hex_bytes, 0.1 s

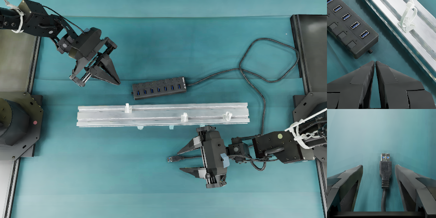R 51 640 32, -83 55 -11, -14 -1 99, 36. L -146 620 259, 66 59 -47, -56 -4 -83, 0. Camera 678, -1 96 27, 100 1 0

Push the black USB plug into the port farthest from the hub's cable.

8048088298008008008007F67F5813800800800FFF
